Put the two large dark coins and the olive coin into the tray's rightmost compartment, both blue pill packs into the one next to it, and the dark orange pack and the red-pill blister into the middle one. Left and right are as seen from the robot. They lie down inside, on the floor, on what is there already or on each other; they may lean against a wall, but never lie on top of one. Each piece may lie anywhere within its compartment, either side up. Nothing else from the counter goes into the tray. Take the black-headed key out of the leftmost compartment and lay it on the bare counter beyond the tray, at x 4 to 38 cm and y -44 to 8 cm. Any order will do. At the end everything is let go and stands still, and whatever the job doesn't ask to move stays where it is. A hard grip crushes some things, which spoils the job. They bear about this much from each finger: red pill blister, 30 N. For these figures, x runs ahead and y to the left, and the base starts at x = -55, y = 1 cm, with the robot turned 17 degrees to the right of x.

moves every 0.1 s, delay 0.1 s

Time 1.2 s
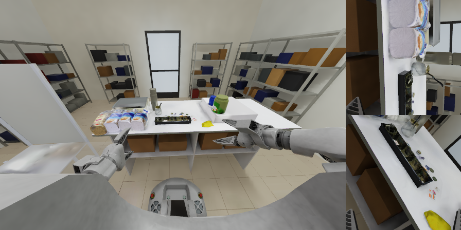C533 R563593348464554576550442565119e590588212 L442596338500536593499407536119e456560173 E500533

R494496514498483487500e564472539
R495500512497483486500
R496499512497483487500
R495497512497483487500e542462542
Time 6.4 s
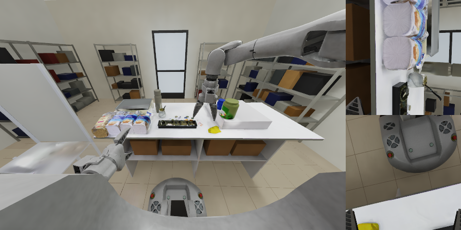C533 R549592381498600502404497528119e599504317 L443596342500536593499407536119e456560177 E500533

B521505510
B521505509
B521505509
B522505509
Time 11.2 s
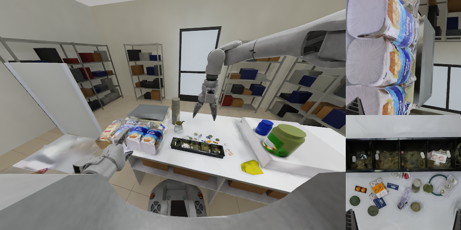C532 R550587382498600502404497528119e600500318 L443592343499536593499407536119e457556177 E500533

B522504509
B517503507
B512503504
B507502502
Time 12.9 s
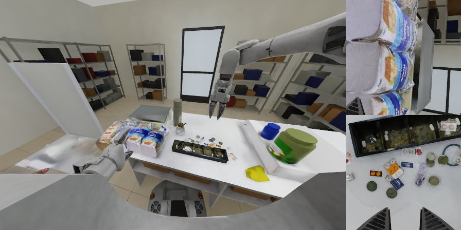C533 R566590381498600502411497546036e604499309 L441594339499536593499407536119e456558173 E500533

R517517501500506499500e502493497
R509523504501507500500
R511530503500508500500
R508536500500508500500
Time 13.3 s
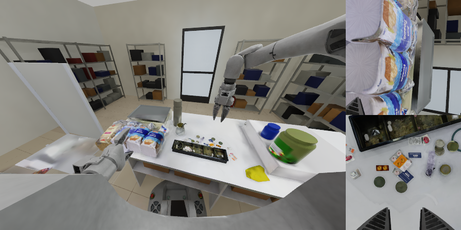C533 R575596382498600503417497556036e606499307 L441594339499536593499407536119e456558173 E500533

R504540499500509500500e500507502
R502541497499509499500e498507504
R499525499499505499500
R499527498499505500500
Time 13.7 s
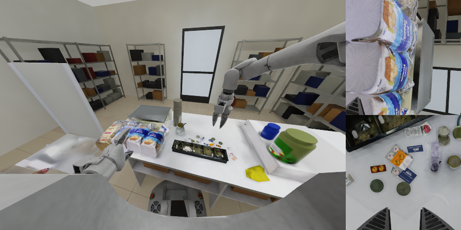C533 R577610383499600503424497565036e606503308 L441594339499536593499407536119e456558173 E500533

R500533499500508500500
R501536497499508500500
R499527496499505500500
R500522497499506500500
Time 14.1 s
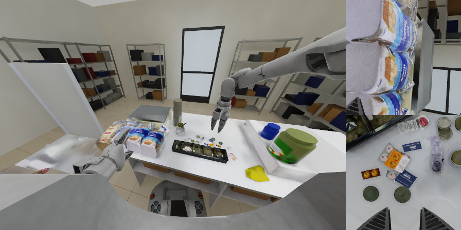C533 R577620383499600503429497570036e606506309 L441594339499536593499407536119e456558173 E500533

R500520498500507500500
R501519498500506499500
R500515497499505500500
R500512498499504500500
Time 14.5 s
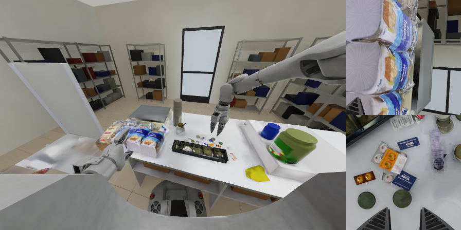C533 R577628382500600503435497576036e605509310 L441594339499536593499407536119e456558173 E500533

R501510499500503500500
R499509500
R499508498
R500508499499502500500
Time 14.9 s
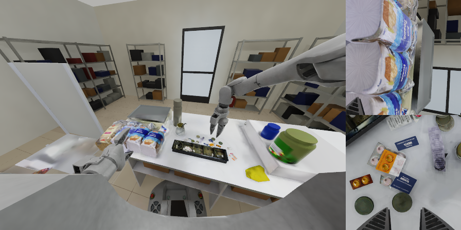C533 R577631382499600503438497578036e605511310 L441594339499536593499407536119e456558173 E500533

R501507499
R500507499
R500505499
R500503500
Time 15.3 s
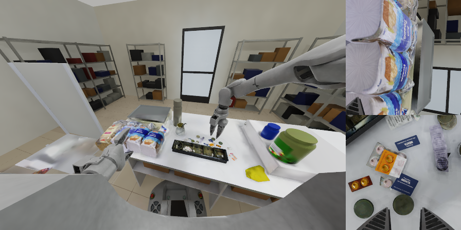C533 R577633382500600502439498579036e605512311 L441594339499536593499407536119e456558173 E500533

hold
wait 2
R499503499
R498504498
R498504495
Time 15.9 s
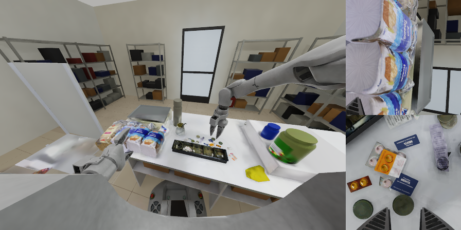C533 R577634382500600503439498579036e604513311 L441594339499536593499407536119e456558173 E500533

R499504495
R502504498
R503504500
R503505499
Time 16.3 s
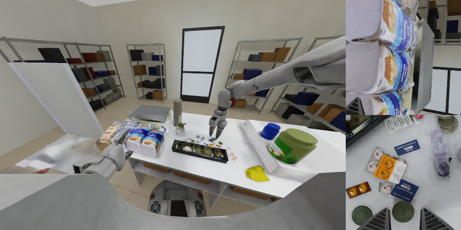C533 R576635381499600503439497579036e605513311 L441594339499536593499407536119e456558173 E500533

R502504499
R503504499
R503504500
R503503500
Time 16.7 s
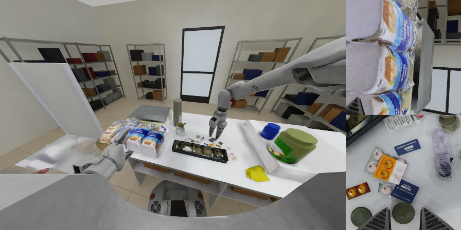C533 R576636381499600503439497579036e605513311 L441594339499536593499407536119e456558173 E500533

R502503499
R502503499
R502503499
R502503499
R502503500
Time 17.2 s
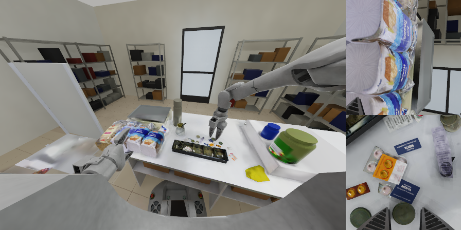C533 R576637381499600503439497579036e604514311 L441594339499536593499407536119e456558173 E500533

R502503500
R502503499
R502503499
R502503499
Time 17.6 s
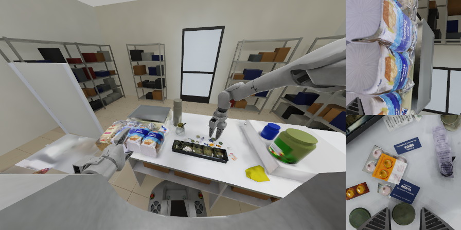C533 R576637381499600503439497579036e604514311 L441594339499536593499407536119e456558173 E500533

R502504499
R502504500
R502503500
R500500500
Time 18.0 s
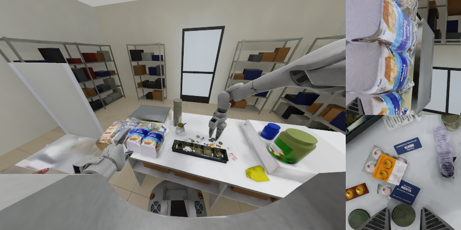C533 R576638381499600503439497579037e604515311 L441594339499536593499407536119e456558173 E500533

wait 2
R500499500
R500498499
hold
R501500500
R502503500
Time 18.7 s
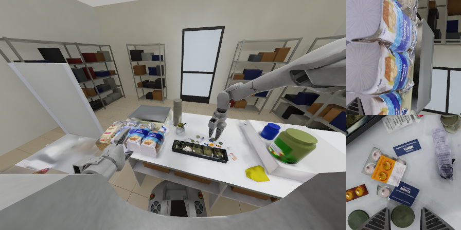C533 R575638381499600503439497579037e604514311 L441594339499536593499407536119e456558174 E500533

R502503500500500500495
R501502499500500500495
R500502500500500500495
R500502500500500500495
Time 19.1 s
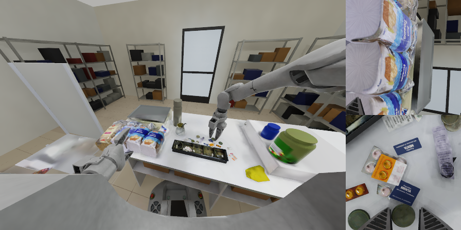C533 R576638381499600503439498579033e604515311 L441594339499536593499407536119e456558174 E500533

R501502500500500500495
R500502500500500500495
R500502500500500500495
R500502500500500500495
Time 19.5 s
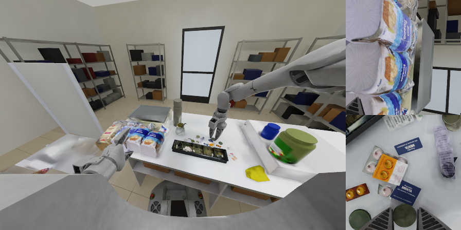C533 R576638380500600502439498579029e604515311 L441594339499536593499407536119e456558174 E500533

R500499500500500500495
R500495500500500500495
R500484500500500500495
R500474500500500500508
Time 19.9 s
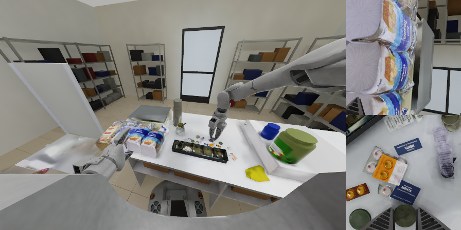C533 R576638381500600502439498579026e604514311 L441594339499536593499407536119e456558174 E500533

R500481501
R501493501
hold
hold
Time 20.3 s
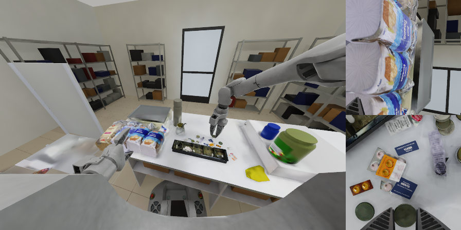C533 R576631381500600503439498579026e605510310 L441594339499536593499407536119e456558174 E500533

hold
R500493495500499501500
R499486491500497501500
R498485480500491500500
R498489470500486500500
R496492477500489500500
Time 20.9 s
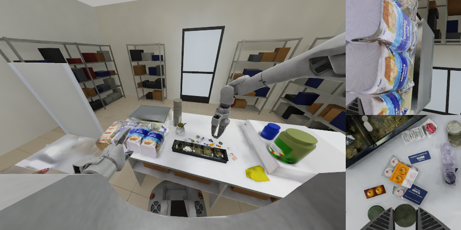C533 R576628374499600502433498574026e609507306 L441594339499536593499407536119e456558173 E500533

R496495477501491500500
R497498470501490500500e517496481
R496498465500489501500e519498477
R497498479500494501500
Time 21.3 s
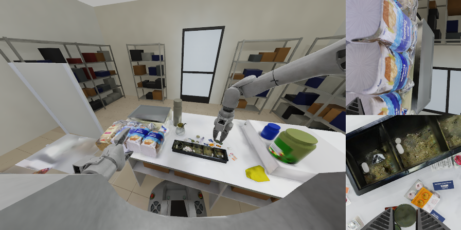C533 R575627364500600502424498564026e614503301 L441594339499536593499407536119e456558173 E500533

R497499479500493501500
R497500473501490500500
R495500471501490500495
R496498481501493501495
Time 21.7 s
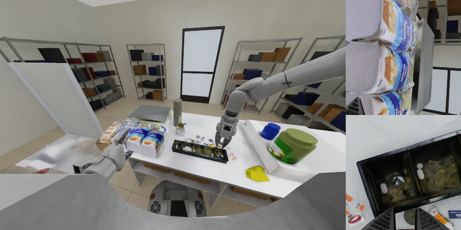C533 R574627353499600501417498555024e618502295 L441594339499536593499407536119e456558173 E500533

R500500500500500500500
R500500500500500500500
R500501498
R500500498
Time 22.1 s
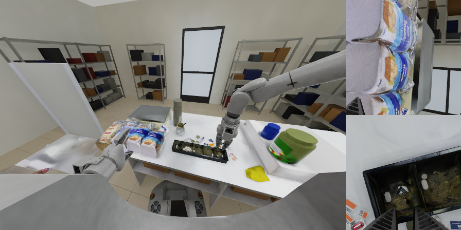C533 R573627349499600502414498552019e620502292 L441594339499536593499407536119e456558173 E500533

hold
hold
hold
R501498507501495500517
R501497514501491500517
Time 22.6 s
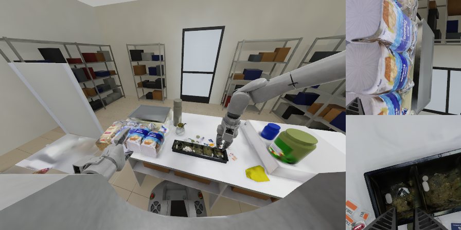C533 R573627349498600502413498550023e620502292 L441594339499536593499407536119e456558173 E500533

R500499516500490500510
R500503512499491500500
R500504509500493500500
R500503507500494500500
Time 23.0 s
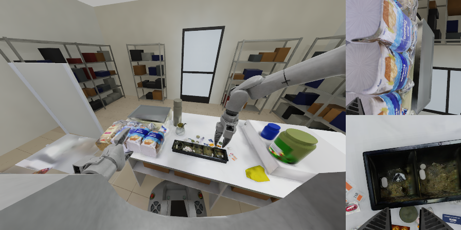C533 R573626355498600502408497540035e617502296 L441594339499536593499407536119e456558173 E500533

R500502505500496500500
R500503503500496499500
R500505502500495500500
R499506501499495500500
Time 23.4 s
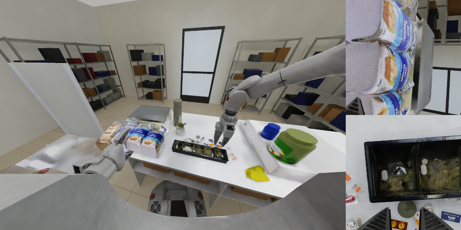C533 R574627357498600503406497534035e616502298 L441594339499536593499407536119e456558173 E500533

R499506501499496500500
R499506501500495500500
R500504500500497500500
hold
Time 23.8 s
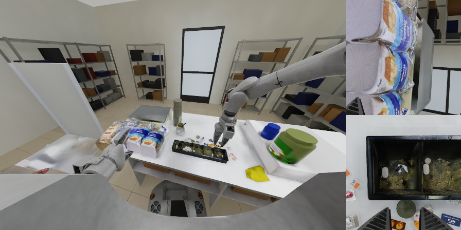C533 R574629358498600503404497529035e615503299 L441594339499536593499407536119e456558173 E500533

hold
hold
R499503501
R499505501500500501500
R500505501
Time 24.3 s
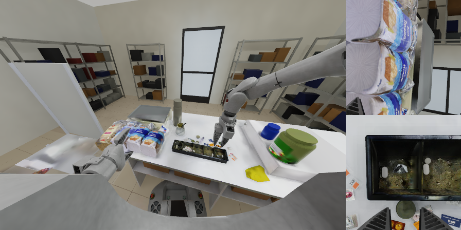C533 R573629358498600502404497528035e615503299 L441594339499536593499407536119e456558173 E500533

R500505501500501501500
R500506501
R501506502501501501500
R501506503501502502500
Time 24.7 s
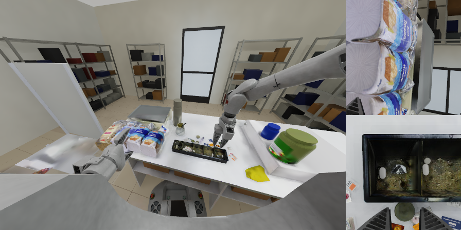C533 R573632358496600503404496529035e615505299 L441594339499536593499407536119e456558173 E500533

R501506502
R501506502
R501506502500501501500
R501506502
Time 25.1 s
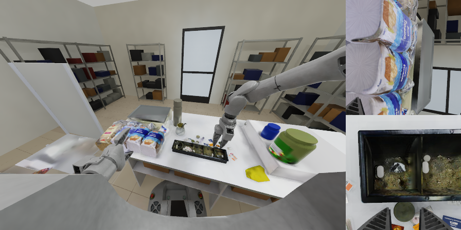C533 R573634359495600503405494530035e616506299 L441594339499536593499407536119e456558173 E500533

R501505501501501501500
R500505501
R500506500
R501505500
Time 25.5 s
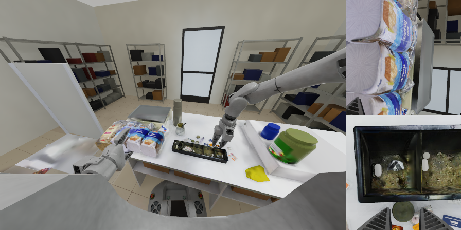C533 R573635360493600504405492531035e616507299 L441594339499536593499407536119e456558173 E500533

R501504501
R501504501
R501504501
R501503501
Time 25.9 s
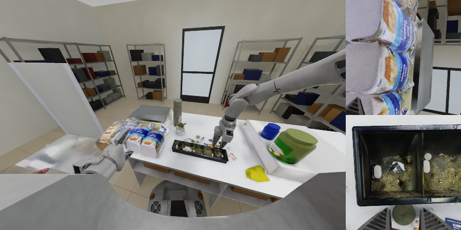C533 R573637359493600504405492531035e616508299 L441594339499536593499407536119e456558173 E500533

R501502502
R501502502
R500502501
R500502501
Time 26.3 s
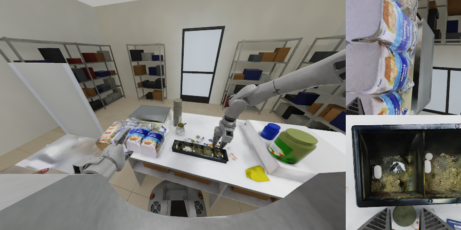C533 R573638359493600504405492531035e616508299 L441594339499536593499407536119e456558173 E500533

R500502501
R500502501
R500500500
hold
R500499500
R501498500
hold
R501501500
R501503499
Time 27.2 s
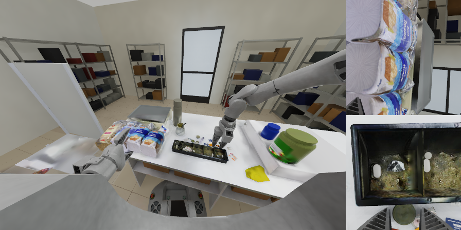C533 R573637360493600504405492531035e616508299 L441594339499536593499407536119e456558173 E500533

R501503499500500500495
R501502500500500500495
R501502500500500500495
R501502500500500500495
R501502500500500500495
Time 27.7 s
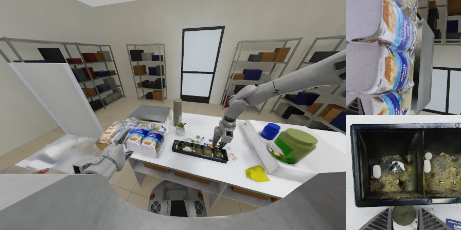C533 R573638359493600504405492531031e616508299 L441594339499536593499407536119e456558173 E500533

R501502500500501500495
R500502500500501500495
R500502500500500500495
R500498500500500500495
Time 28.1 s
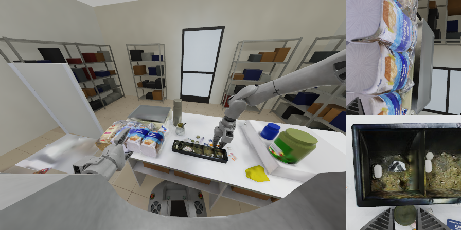C533 R573638359493600504405492531027e616508299 L441594339499536593499407536119e456558173 E500533

R500495500500501500508
R500477500
R500460500
R499470501
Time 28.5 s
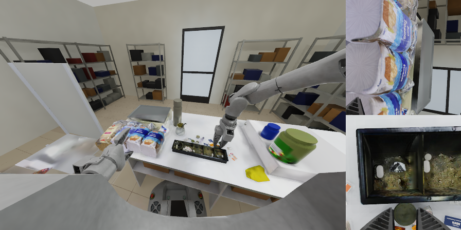C533 R574633359494600504405493531027e616507298 L441594339499536593499407536119e456558173 E500533

R500488501
R500499499
hold
hold
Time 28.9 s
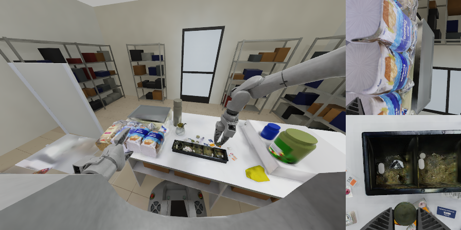C533 R573627360493600505405492531027e617504296 L441594339499536593499407536119e456558173 E500533

R500498491499500499500
R499495484
R497496477499500499500
R497497475
R497498480500501499500
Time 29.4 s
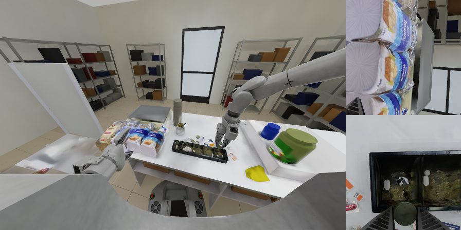C533 R573627352495600502405495531027e619502294 L441594339499536593499407536119e456558173 E500533

R499503487
R499507490500500498500
R500508491
R500507492e504510496
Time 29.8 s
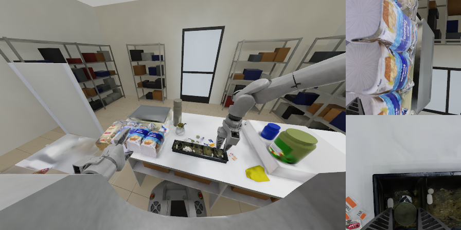C533 R572628346497600502405496531027e621503291 L441594339499536593499407536119e456558173 E500533

R501506493e505511495
R499507496
R500507499
R500506500
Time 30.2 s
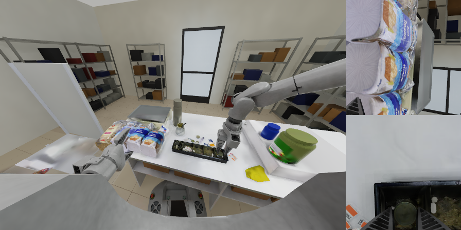C533 R572630343497600501405497531027e622505290 L441594339499536593499407536119e456558173 E500533

R500506501
R500506501
R500506501500500499500
R500503502500500499514
